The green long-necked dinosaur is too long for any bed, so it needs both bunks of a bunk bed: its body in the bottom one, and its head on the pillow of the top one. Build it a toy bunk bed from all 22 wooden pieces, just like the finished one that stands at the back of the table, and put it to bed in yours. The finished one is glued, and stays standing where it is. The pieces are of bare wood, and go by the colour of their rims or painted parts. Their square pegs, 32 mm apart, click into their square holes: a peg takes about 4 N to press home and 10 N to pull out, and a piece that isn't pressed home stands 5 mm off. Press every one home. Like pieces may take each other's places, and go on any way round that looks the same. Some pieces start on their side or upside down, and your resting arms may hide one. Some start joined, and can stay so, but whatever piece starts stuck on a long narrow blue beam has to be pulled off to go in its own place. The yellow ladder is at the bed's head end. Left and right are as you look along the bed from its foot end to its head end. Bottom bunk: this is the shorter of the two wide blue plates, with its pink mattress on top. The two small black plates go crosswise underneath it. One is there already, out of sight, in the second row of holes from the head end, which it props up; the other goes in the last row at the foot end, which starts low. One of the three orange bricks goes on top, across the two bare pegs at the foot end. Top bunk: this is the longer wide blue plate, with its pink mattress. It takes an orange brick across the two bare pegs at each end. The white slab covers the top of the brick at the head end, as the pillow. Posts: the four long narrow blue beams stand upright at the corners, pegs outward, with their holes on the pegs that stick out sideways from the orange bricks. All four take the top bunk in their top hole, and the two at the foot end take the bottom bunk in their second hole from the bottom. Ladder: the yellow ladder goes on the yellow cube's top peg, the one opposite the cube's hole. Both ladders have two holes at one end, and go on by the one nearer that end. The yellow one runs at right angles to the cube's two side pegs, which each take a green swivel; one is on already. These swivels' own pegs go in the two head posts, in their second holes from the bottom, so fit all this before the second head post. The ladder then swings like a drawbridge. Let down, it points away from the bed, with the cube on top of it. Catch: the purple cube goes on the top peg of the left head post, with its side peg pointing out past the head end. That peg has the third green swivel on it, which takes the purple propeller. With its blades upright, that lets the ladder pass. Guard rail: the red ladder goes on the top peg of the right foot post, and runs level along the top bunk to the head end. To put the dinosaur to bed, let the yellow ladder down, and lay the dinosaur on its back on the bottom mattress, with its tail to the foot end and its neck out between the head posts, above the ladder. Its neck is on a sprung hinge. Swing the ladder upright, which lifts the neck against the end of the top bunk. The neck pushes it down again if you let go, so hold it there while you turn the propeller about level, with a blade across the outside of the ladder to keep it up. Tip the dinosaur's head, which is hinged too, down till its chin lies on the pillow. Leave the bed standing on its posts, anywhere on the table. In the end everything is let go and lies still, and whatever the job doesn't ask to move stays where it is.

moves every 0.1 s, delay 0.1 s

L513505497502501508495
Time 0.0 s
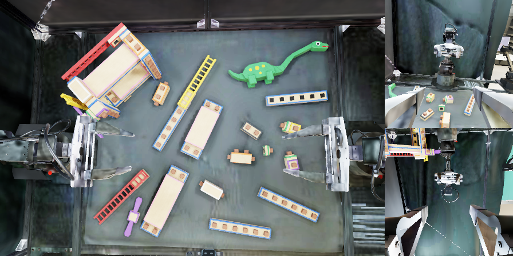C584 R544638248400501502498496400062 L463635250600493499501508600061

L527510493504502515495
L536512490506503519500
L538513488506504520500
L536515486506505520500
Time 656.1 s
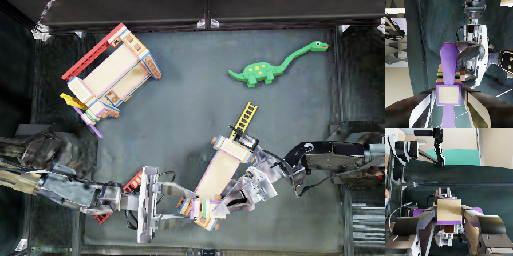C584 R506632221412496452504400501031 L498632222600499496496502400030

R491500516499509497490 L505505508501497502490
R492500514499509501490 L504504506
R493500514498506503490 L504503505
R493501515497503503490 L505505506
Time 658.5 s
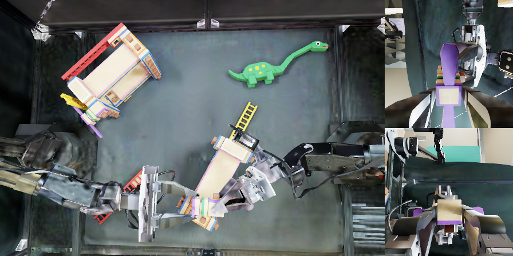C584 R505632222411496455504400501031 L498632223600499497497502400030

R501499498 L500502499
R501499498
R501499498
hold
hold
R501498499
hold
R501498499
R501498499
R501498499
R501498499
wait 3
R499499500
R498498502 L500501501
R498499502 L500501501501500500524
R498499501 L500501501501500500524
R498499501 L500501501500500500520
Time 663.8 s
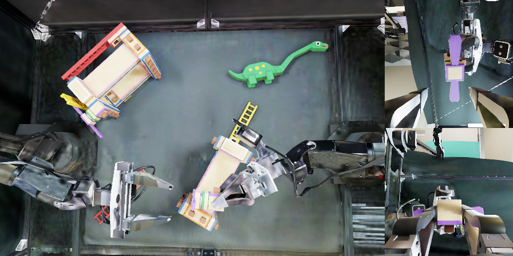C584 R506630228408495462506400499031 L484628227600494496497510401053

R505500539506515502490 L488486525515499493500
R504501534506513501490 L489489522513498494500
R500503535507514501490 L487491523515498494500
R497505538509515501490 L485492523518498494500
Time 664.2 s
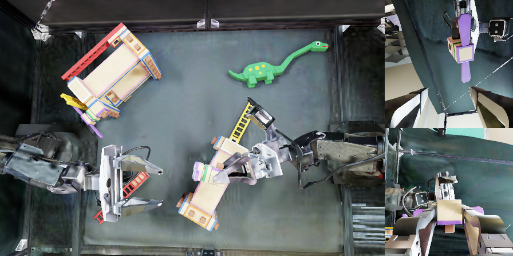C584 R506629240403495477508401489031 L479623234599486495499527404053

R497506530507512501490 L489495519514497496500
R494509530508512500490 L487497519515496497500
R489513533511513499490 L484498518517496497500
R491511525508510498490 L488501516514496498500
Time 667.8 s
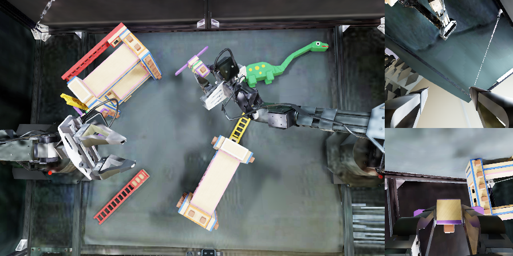C584 R497683310435541564426486434031 L465621249598480499514570430053

R500534492502499489490
R498533485502498492490
R496529481502497495490
R496524481501497496490
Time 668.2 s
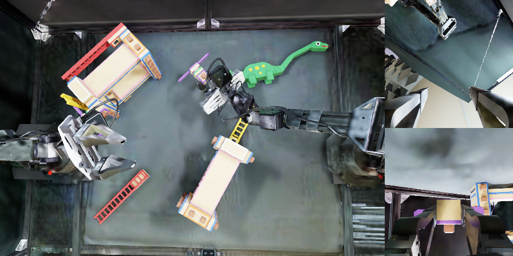C584 R498697308440548564426497433031 L465621249598480499514570430053

R498517485501497497490
R500515491
R501514494
R501514494
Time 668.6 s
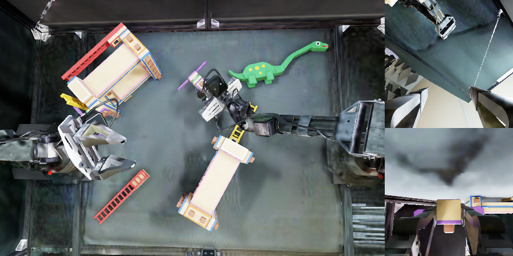C584 R497703305440549563427500431031 L465621249598480499514570430053

R501511494
R501507494
R501507494
R501508495
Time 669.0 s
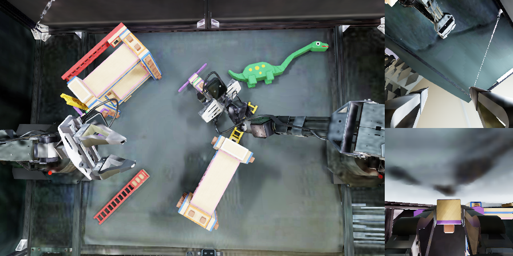C584 R497707305440549564427500431031 L465621249598480499514570430053

R501508495
R501507495
R502504495
R501502495
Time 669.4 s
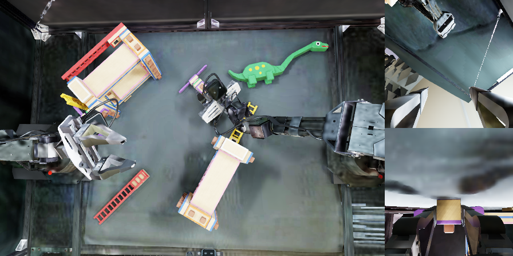C584 R497709305440549563427500431031 L465621249598480499514570430053

R501499495
R501500495
R501499495
R501499495
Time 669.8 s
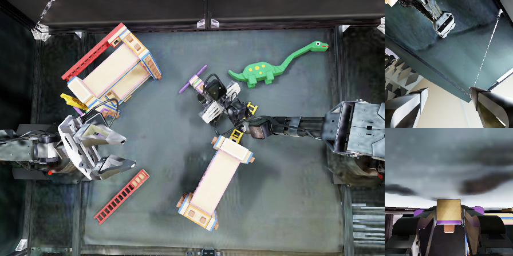C584 R497710304440549563428500431031 L465621249598480499514570430053

R501500496
R501499497
R501499497
R500498497
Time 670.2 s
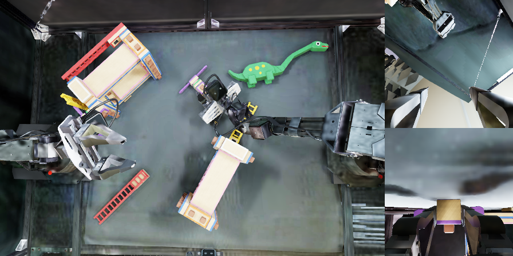C584 R497710304440548563428500431031 L465621249598480499514570430053

R499499498
hold
hold
R500499500500500500524 L513506506501498508500
R500499500500500500524 L526513511503496516500
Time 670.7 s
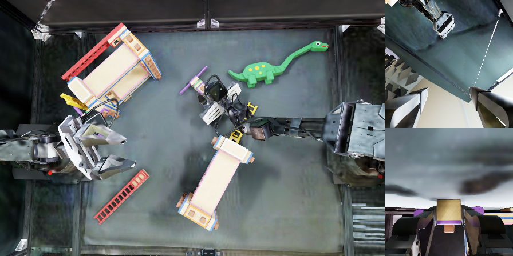C584 R497710304440549563428500431033 L466623249599483499512571431053

R505495494500500500520 L534515517504494520500
R511490492 L535515520504493520500
R514484489499499500500 L532516522503494521500
R514481489497497500500 L530516522502494521500
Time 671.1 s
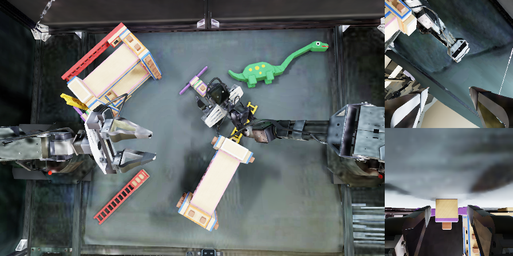C584 R500708300439550562429499430053 L478631254599510505496575434053

R512479493492492499500 L528517522503493521500
R508486498494493499500 L517509516502498513500
R509485504491492499500 L516509516501499513500
R516484503489490496500 L518512520498499516500
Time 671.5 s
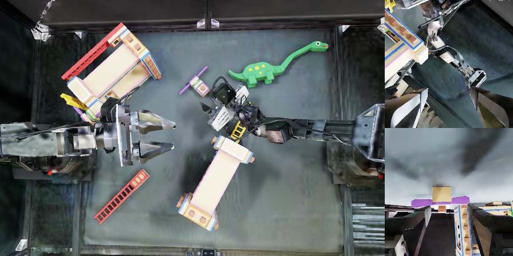C584 R502702296434556550436493423053 L486638259595531510482577438053

R523479502487487494500 L522518523496497520500
R533480501488488491500 L519519522496496520500
R539483500491489489500 L517516521499497518500
R533489501494492491500 L511509517500498513500
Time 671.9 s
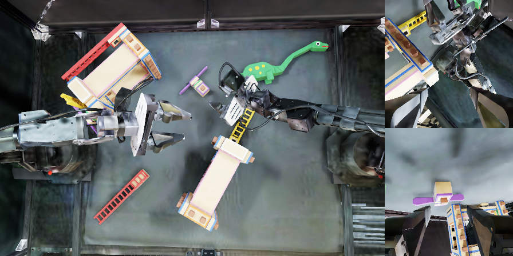C584 R510695294433566533446486417053 L492646265584552510466568435053

R532488500494493492500 L509507517500499511500
R535487499493495492500 L509507517500499511500
R539485500493496491500 L509509518500499512500
R539484499494497490500 L508510519500499513500
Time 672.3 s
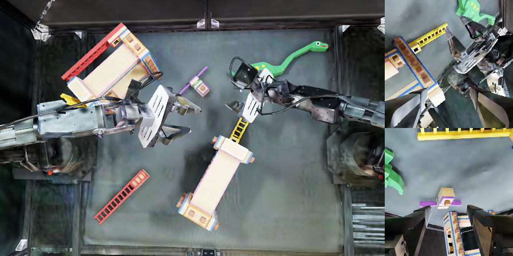C584 R523689292438576519454485412053 L497654270572568510453559434053

R539483498495498490500 L507510519499499513500
R539482497496498490500 L506509520499499513500
R538481498497499490500 L505510520499499513500
R538480499497501491500 L505510521499499513500
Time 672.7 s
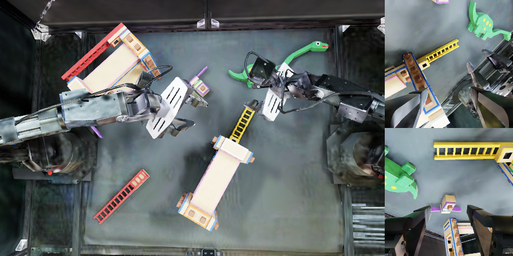C584 R536681290447584513456486411053 L499662275558581508443548433053

R537479499498502491500 L505510522500500513500
R535478499499503492500 L504511523499499513500
R534477499499503492500 L504511524499499513500
R533475500499503493500 L504511525499499513500
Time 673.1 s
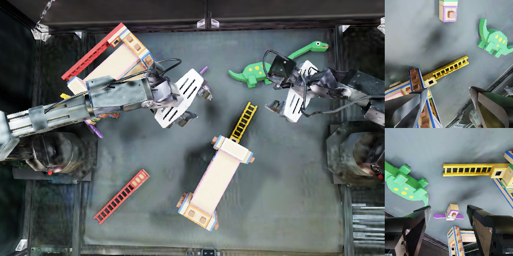C584 R547675288455588512454489412053 L501669281544590506436536433053

R533475500500505493500 L503511526500499512500
R533475499500506494500 L502512527500499512500
R532474499500506494500 L501513528500499513500
R532474498501507494500 L499513528499499513500
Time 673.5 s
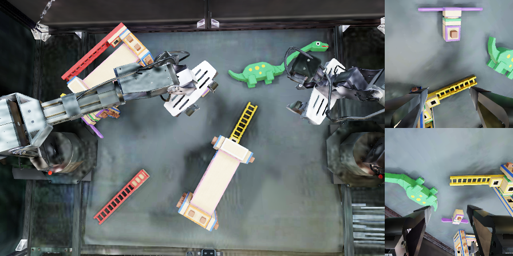C584 R560666285462592514450492413053 L502678288526596504430522432053

R532475497501508495500 L497513528499498513500
R529476497501507495500 L497511526499498511500
R519483500500505497500 L497503520500498507500
R516487501500505497500 L497501515500498504500
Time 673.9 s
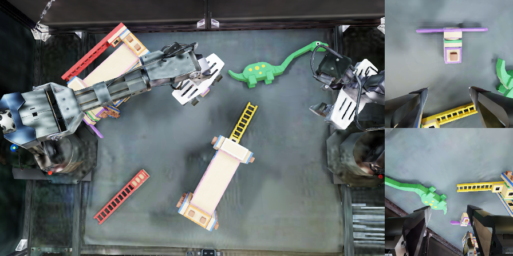C584 R572658282469593518444497417053 L501689296508600501427506431053

R514489501500505498500 L498501513500499503500
R513489500500505498500 L498501512500499502500
R511490501500505498500 L498499511501498501500
R508492502500504498500 L498495511501498500500
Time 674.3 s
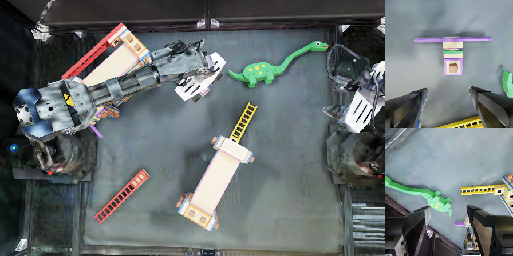C584 R577654281472594520441499419053 L501694299502600500427501431053

R506493503499504498500 L499493509
R505494504499503499500 L499492509501498500500
R505494504499503499500 L499492509
R504494503500503499500 L500491509501498499500
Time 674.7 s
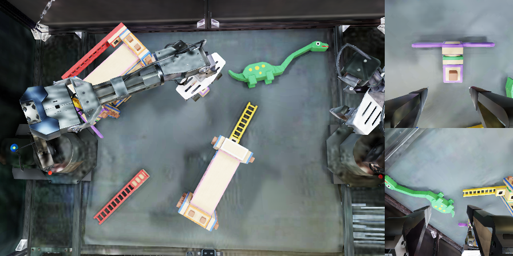C584 R580653280473594521439500421053 L500697300499600499427499431053

R504495503500503499500 L499492509501498499500
R501496504 L500488508
R498497505 L500486507
R497498505 L500484506502499498500
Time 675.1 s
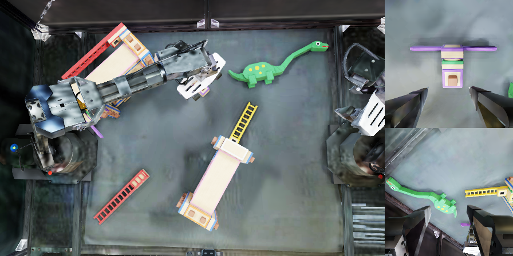C584 R582651279474594522438501422053 L500699300498600499428498431053

R497498505 L500484506502499498500
R496499505 L501484506501499497500
R496499505 L501484506501499497500
R497500504 L501486505501499497500
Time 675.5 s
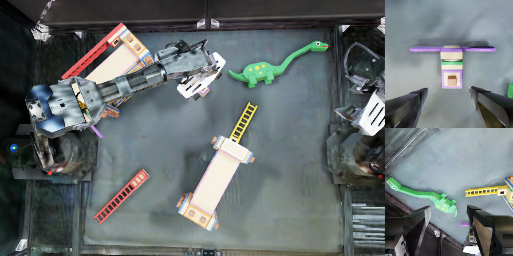C584 R582651280474594522437501422053 L500699301498600499427498431053

R498500503 L500487503
R499499502 L501490502
L501494500
L500497500
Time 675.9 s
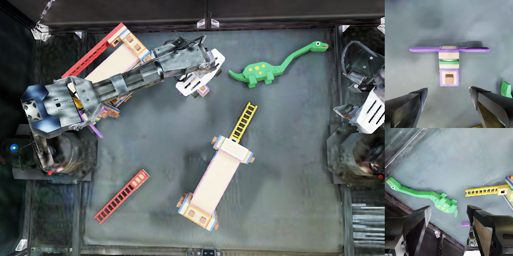C584 R581651281475594521437501422053 L500696302500600500428500431053

hold
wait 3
L500511500500499501500
L500520499
L500521499
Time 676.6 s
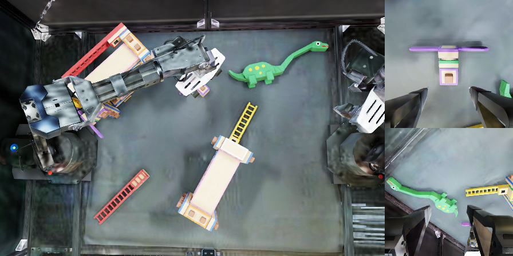C584 R581651281475594521437501422053 L501695302501600501428501431053

L498526498
L497527497499498503500
L497527496499498503500
L496525496499499503500
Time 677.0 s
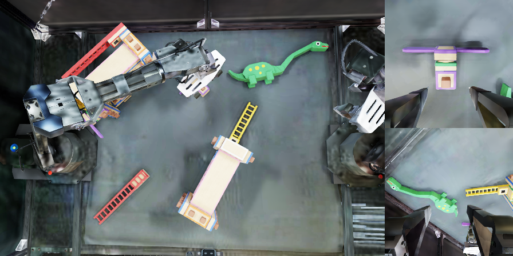C584 R581651281475594521437501422053 L501700302502600501429502430053

L497521496
L496520496
L496521496
L496521496
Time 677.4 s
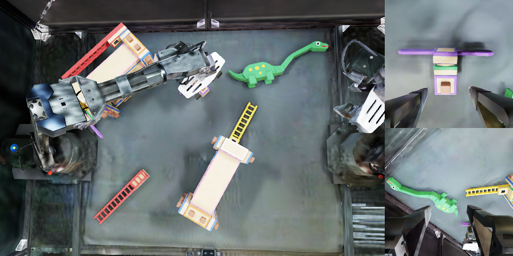C584 R581651281475594521437501422053 L501704302502600501429502429053

L496521496
L496518496
L496515496
L496513496
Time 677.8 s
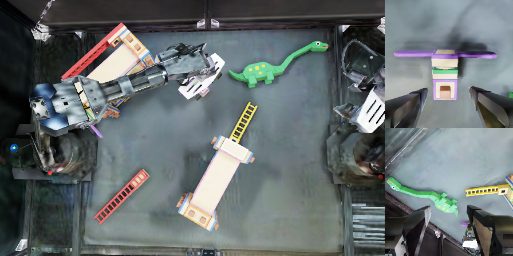C584 R581651281475594521437501422053 L501706303502600501429502429053

L496512496
L496512496
L497509496
L498506497500500501460
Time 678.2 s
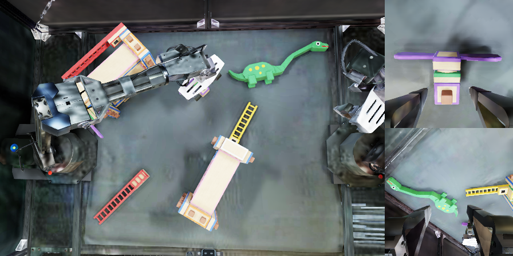C584 R581651281475594521437501422053 L501708302500600500429500429053

L499503498500500500460
L501501498500500500460
L500501498500500500470
L501500498500500500470
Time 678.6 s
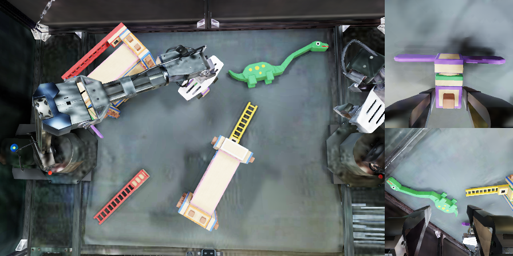C584 R581651281475594521437501422053 L500709302499600501430500429031

L500501499500500500470
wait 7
R485499499499497505500 L500492499
R469498497499493509500 L501484499
R471498498500494509500 L502483499
R467497495500492510500 L504474502
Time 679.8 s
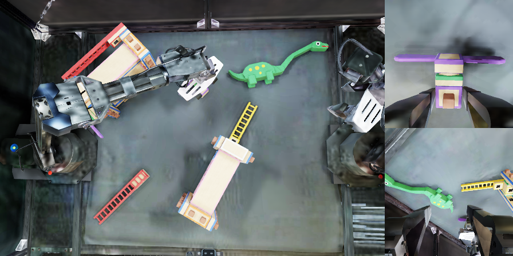C584 R575650280467592520440495420053 L499708301497600500429498429031

R463495493499492512500 L505466503502500497490
R461496492499491512500 L505462505502500496490
R460495490499491514500 L508465510507500492490
R458494489499492515500 L509470514511501489490
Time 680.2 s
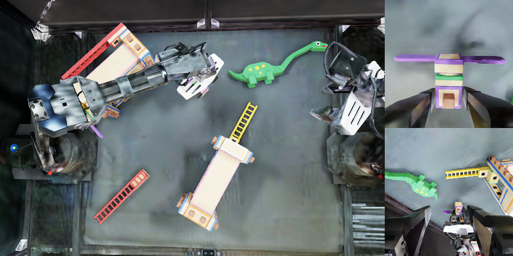C584 R564649279455588516446487417053 L500702302498600501429499429031

R460495489499492514500 L510474515513501488490
R461497486499492514500 L509477513513502488490
R461498484499493514500 L510479513513503487490
R464498484499494513500 L509479513512503488490
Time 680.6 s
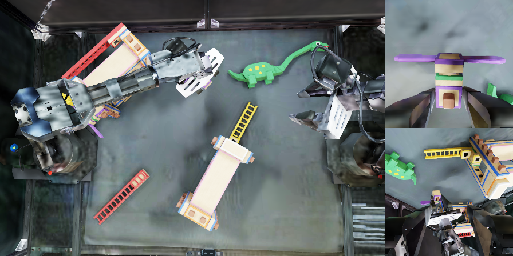C584 R549646275437577510457477413053 L502696306511598516429519432031

R464498482499494514500 L509478511513504488490
R463498481499494516500 L509476511513505487490
R467499483499495514500 L509476509512505487490
R467500481499497515500 L509475508512506486490
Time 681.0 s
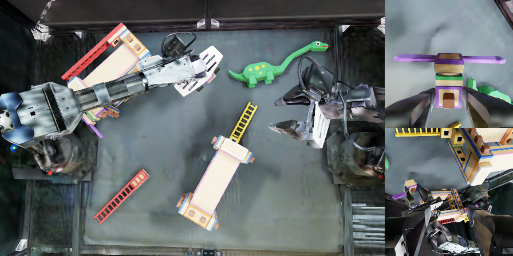C584 R536644269424565505467469411053 L505691309524593528430537439031

R466500479499498517500 L510473507513507485490
R473500481500498514500 L509475505511506488490
R476503480501500515500 L510473503511507487490
R476506480502502517500 L509471503513509485490
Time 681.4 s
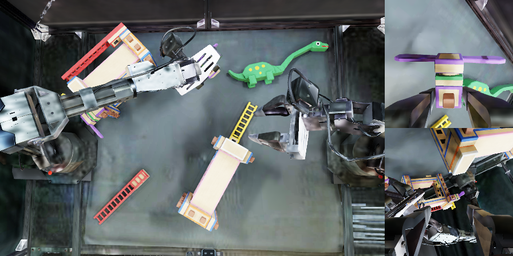C584 R527644264414551504473463411053 L507686311537585536432552448031

R481511478504503519500 L510467501514511482490
R489514480506505518500 L510465498514512482490
R499517486507509515500 L509466493513514482490
R506519489509510514500 L508467489512515482490
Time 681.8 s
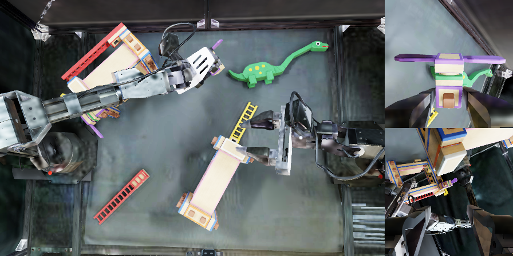C584 R520647257405529513476462410053 L510677310559569542439572467031

R513521492511511511500 L506469484511516483490
R519523493512512509500 L504470481510517483490
R523525492513513505500 L501472476509518484490
R525527490513513502500 L499475477508517486490
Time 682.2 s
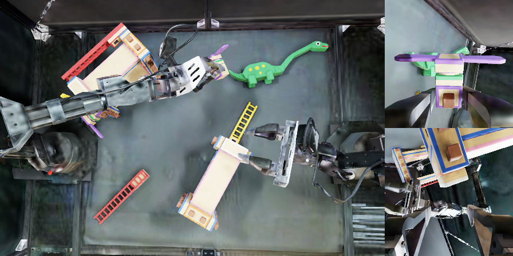C584 R524653255405516528469469410053 L512670303576554537448584484031

R518519493509508500500 L498481484505513490490
R515517492508506499500 L495484479505515491490
R515518491509506498500 L492484472505518491490
R515520484510504496500 L488484465503520490490
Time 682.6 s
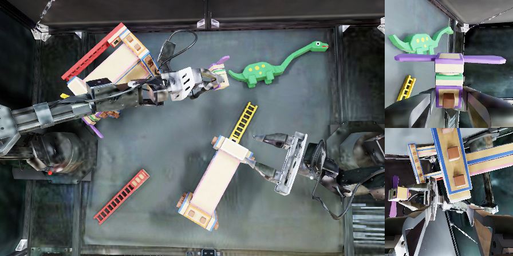C584 R530660251409511541458478412053 L511665293589540522459591499031

R514518483509503496500 L486486463502520491490
R510514488506502497500 L489490473502515493490
R510514489508503496500 L487492474501514494490
R511516487511504496500 L484493471500515494490
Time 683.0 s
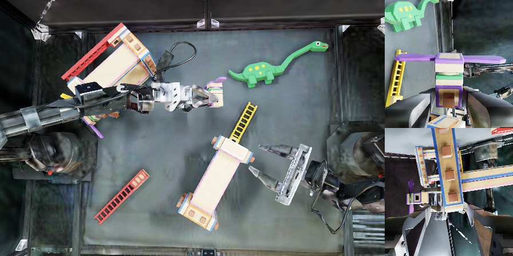C584 R533666247412511546453488413053 L507662280594533503467594507031

R510513485512503497500 L485494472499514495490
R498507494508502498500 L484496471499514495490
R488504504505501499500 L484498472498513496490
R485503509503500500500 L485499476498511496490
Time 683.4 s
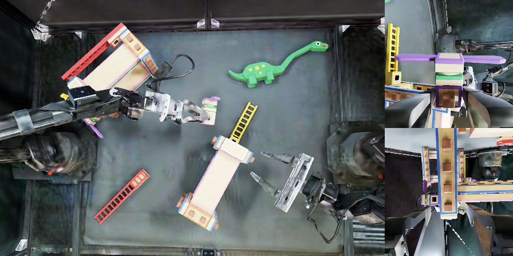C584 R533670244414509550450498413053 L501662268595528484473596511031

R486502509 L490502482499509497490
R489501507 L494504486499507498490
R491500506 L496506489500505498490
R494499505 L498507493500503498490
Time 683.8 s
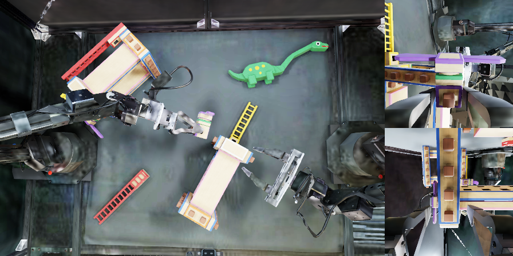C584 R528671247414508550450499413053 L498663262593526475476597511031

R497499502 L501508496
L504508497
L505508499
L505508499
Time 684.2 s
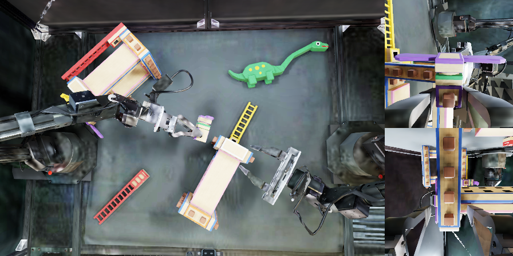C584 R527671247414508550450499413053 L498665260593525474477597511031

R501498500 L504507499
L503504499
R501498501 L502502501
R501499501 L501501501
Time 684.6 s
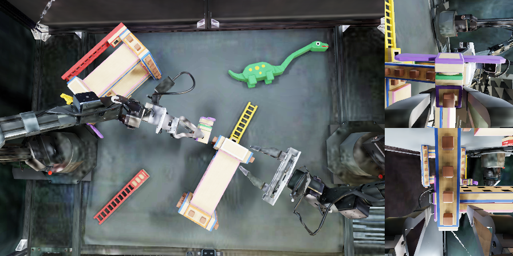C584 R527671247413508549451499413053 L499667260593525474477597511031

L501501501
R502500501501501499460 L501502501
R501501500501500499460 L501501501
R501500501500500499460
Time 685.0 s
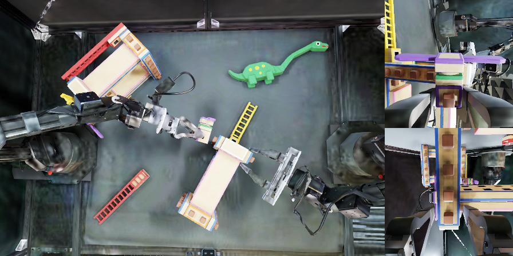C584 R527670247414508550450499413031 L499667260593525474477597511031

R501500501500500500470
R500500500501500500470
R501501500501500500470
hold
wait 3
